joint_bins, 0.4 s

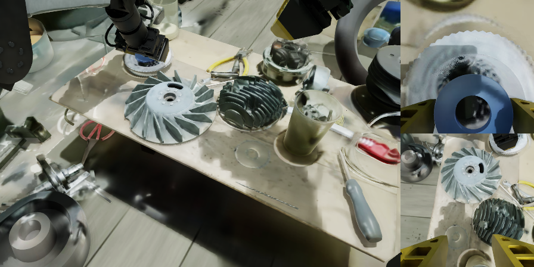R joints 10 93 94 -69 -33 -53, 332 -156 260, 21 60 -78, 94 -34 -1, 38. L joints -21 149 129 -43 -2 -3, 568 97 30, 45 -14 -88, -30 -95 -1, 63. Camera -69 -40 475, 65 -1 -76, 2 -100 3

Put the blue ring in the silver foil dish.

128 128 128 128 128 128 105 128 128 127 128 128 128 159
